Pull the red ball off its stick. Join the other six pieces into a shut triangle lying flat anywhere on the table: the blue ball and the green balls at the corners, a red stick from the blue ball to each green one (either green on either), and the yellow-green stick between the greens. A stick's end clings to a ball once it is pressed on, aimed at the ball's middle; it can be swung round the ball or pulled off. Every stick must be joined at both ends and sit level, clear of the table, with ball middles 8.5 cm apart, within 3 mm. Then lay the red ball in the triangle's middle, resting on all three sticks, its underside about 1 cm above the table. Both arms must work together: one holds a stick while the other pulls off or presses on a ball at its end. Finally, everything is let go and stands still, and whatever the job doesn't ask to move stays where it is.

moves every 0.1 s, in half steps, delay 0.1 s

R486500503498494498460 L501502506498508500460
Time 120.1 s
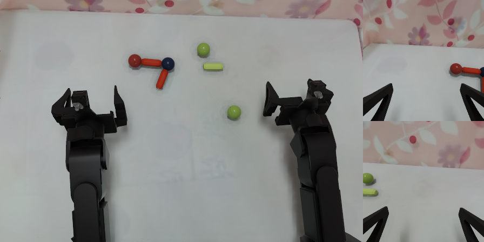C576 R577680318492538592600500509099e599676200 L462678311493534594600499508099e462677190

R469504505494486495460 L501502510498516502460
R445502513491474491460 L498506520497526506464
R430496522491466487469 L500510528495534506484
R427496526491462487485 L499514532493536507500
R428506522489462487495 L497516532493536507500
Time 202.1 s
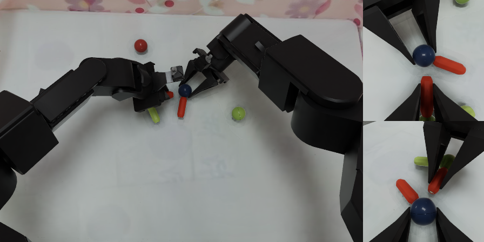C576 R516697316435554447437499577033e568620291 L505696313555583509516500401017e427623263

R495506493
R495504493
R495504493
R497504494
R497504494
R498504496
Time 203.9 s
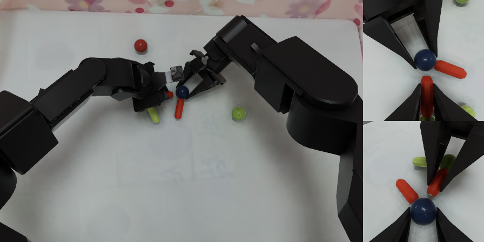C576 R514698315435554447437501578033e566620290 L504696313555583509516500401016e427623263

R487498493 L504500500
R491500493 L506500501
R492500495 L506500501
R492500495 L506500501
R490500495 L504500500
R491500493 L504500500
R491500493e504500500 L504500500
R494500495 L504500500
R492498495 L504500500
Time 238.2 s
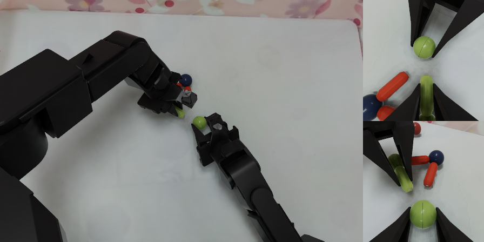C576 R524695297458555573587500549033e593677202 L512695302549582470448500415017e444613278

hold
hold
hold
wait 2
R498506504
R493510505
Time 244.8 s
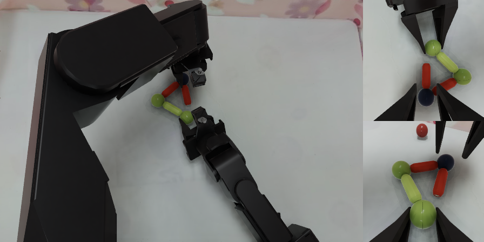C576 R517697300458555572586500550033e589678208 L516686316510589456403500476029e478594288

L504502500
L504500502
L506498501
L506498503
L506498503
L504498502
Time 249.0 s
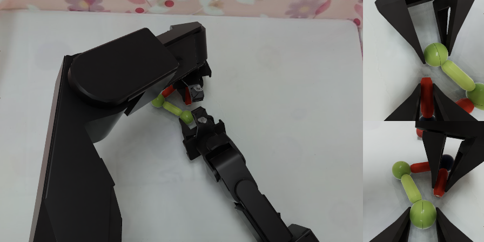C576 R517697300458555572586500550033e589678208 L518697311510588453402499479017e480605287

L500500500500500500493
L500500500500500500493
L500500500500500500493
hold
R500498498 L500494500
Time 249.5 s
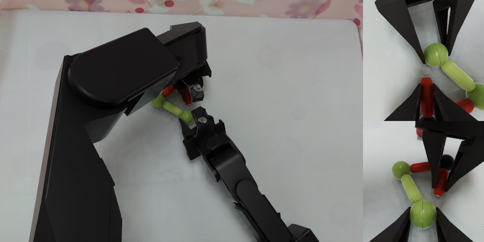C576 R517697300458555572586500550033e589678208 L518697311510588453402499479017e479605287

R500496496 L500490500
R503494494500498500490 L500486500
R503494494500496500490 L502484498498502498490
R506496497500494500490 L504482498494506497490
R512500499500492498490 L506484501490506497490
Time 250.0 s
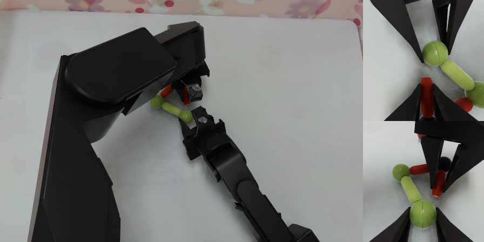C576 R516695300456554572586501552033e589678208 L517696311510587451402499478017e479605287

R518502504500492496490 L501490506490506499490
R518500504500492498490 L501494508492504499490
R517496508502492498490 L501496506494506499490
R517496510502492498490 L500496502492506499490
R515498509 L500502500496504502490
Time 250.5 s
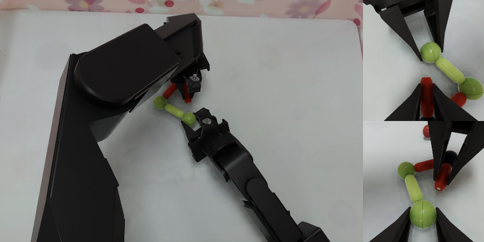C576 R518696299451555568581501558033e594677209 L517693311513581442402502480017e481605287

R511498509 L504504500
R507498507 L504502498
R507498507 L502504498
R507498507 L502502498
R507498507 L502502498
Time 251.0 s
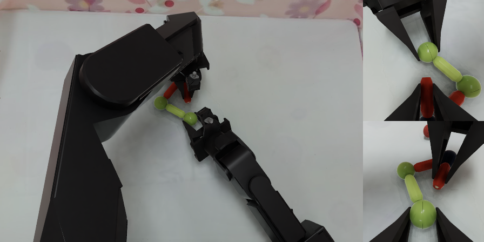C576 R519696299450555567581501559033e596677210 L517693311512580441402501481017e483605287

R507498507
R505498507
R504498504
hold
hold
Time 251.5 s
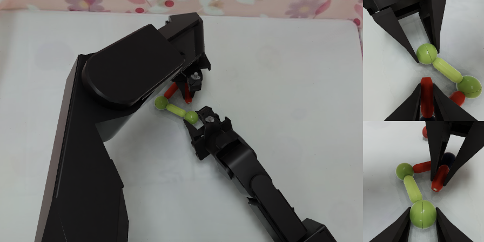C576 R519695300450555567580500559033e596677211 L517693311511580441402501482017e484605287

hold
R500498504
R497496510
R497496514
R495500516
R493506507
R492510501
R492512497
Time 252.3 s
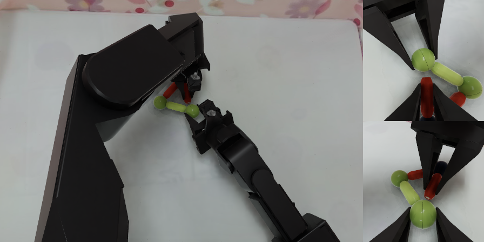C576 R520693303451553569581499559033e596677213 L517693311511580441402500482016e484605287

R492512495
R492512495
R492512495
R492510495
R492506495
R492502497
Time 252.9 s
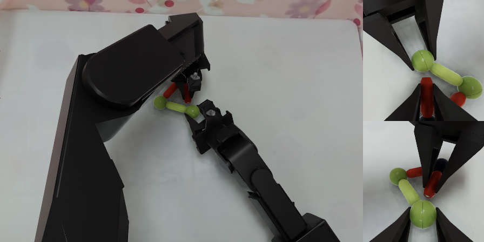C576 R520694303451554568581499559033e596677213 L517693311511580441402500482016e484605287

R492500497
R492500497
R494498497
R496498500
R496498500
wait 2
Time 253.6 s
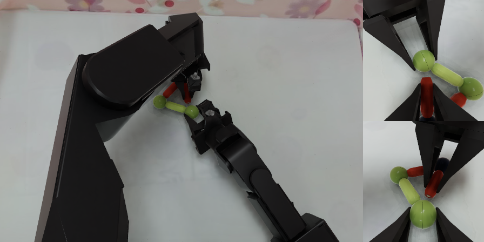C576 R519695303451555568581500559033e595677213 L517693311511580441402500482016e484605287

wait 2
R498502500
R496504502
R495504506
R497502510
R497500516
R496498518
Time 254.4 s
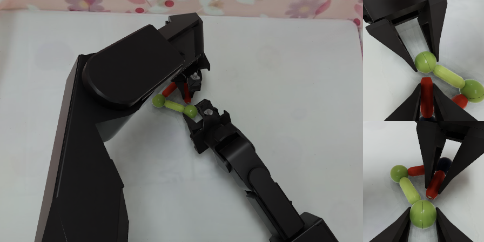C576 R519695303451555567581500559033e595677214 L517694311511581442402500482016e484605287

R496496518
R499496514
R501494512 L502500496
R501496506
R502498504
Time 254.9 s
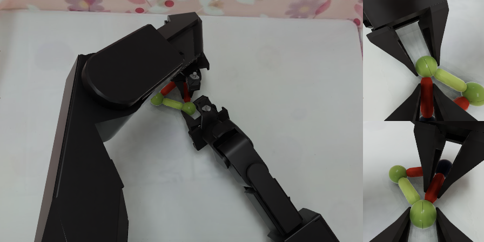C576 R518695305450555567580500559033e594677216 L517693312511581442402500482016e484605287

R502498504
R502498504
R502498504
R502496504
R502496504
R502496504
R502496504
R502496504
R502496504
R502498502
hold
R502498502500500500514 L502500498498500500514
R502498502500500500513 L502500498498500500513
R502498502502500500510 L502502500500500500511
R501508492 L499502506
R501512488 L500502504
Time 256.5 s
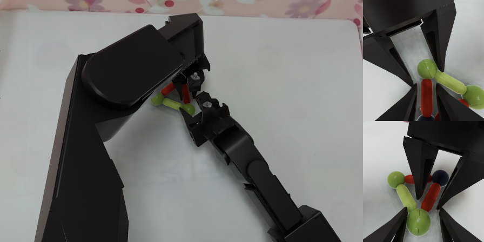C576 R518693307450553569581499559045e594677217 L517693311511580441402500482027e484605287

R503510490 L500502504
R508502483 L497488512
R512494477 L496474520
R519472470 L489454539502496502500
R529454466 L479440556506492503500
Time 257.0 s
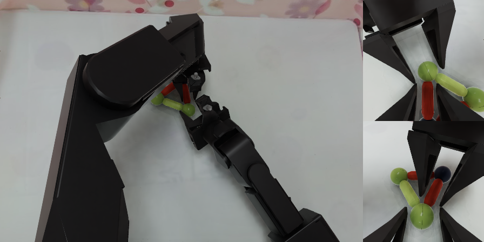C576 R518693305450555567581500559045e594677215 L518692310511578439401501483028e484605287

R528446474 L468452561508476505500
R524448482 L462470549506462505500
R515462489 L459486536504456500500
R515474493 L453490534504456500500
R513492493 L453490532502456500500
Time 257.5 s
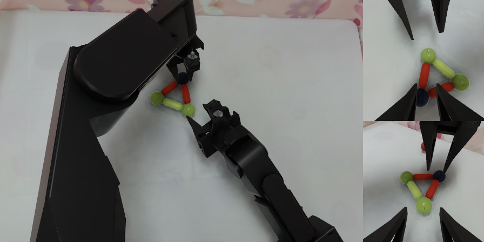C576 R521684300450554568580500560045e597677212 L513685319522580445408499461028e481601288

R510498497 L459488531500458500500
R510500499 L459490531502458498500
R510500499 L455494532502456500500
R510500499 L451494528500456500500
R510500499 L455496528500456500500
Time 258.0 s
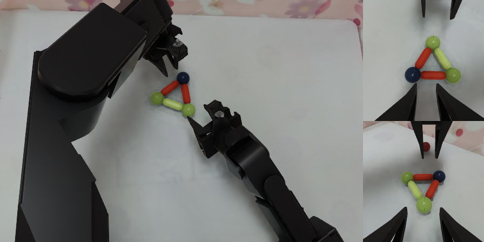C576 R522683299450554568580500560045e598676211 L506684324538581456426498432028e471601287

R508500499 L457492528500456498500
R504500498 L453492530502456498500
L451492530502456498500
L453492528500456498500
L458492526500456498500
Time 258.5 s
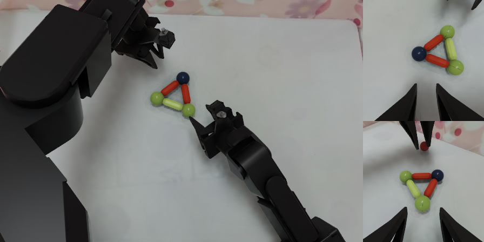C576 R523683299450554568580500559045e598676211 L498684330550582473454499411028e459603285

L458492526500454496500
L454490526500454496500e434518476
L450492526500456496500e436520472
L439496529502460504500
L456492524499454494500
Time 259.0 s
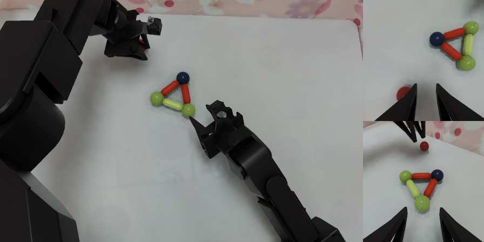C576 R523683299450554568580500559045e598676211 L491683336555583493488500401028e446609279

L452498522500456498500
L452496522500458496500
L458494518502460498500
L468496521504462500500
L487504511502468498500e467532463
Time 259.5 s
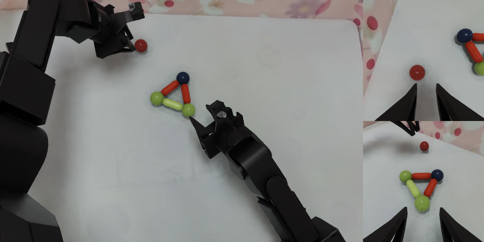C576 R523683299450554568580500559045e598676211 L483684341554583514526499404028e435621270

L495512508502468498500
L498512502502478502500
L500510498502482498500
L495500506502486498500
L494494503502492498500
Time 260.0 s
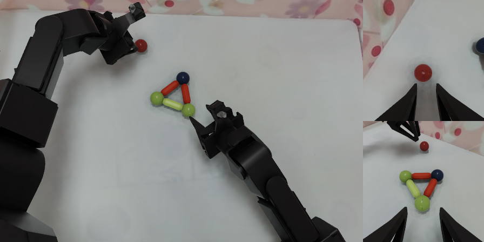C576 R523683299450554568580500559045e598676211 L484688343550583526548499412028e432629264

L488492505502494500500
L488492503
L486492503
L486494503
L486492503
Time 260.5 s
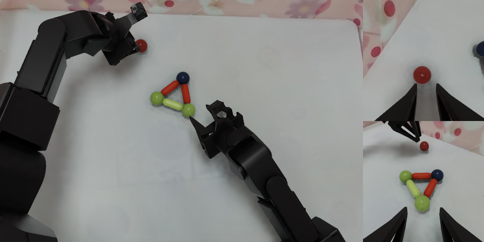C576 R523683299450554568580500559045e598676211 L484688343549583527550499413028e432630263

L488494503
L494496501
hold
hold
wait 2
L507512507500500500534
